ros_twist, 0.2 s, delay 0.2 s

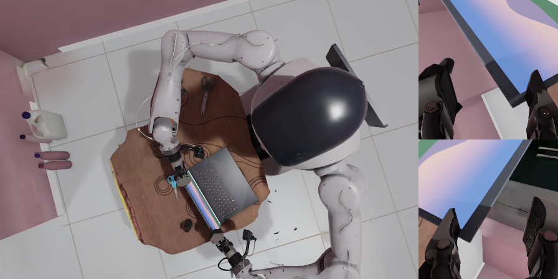R 443 -2 248, 14 87 -48, 7 48 88, 71. L 437 263 245, 17 -86 -49, -11 47 -87, 71. Camera 301 -39 1398, -3 -5 -100, -87 50 0

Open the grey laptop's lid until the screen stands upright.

right_twist: {linear: {x: 0.027, y: 0.002, z: -0.004}, angular: {x: 0.00, y: 0.00, z: 0.00}}
right_gripper: {position: 0.070}
left_twist: {linear: {x: 0.024, y: 0.001, z: -0.003}, angular: {x: 0.00, y: 0.00, z: 0.00}}
left_gripper: {position: 0.070}
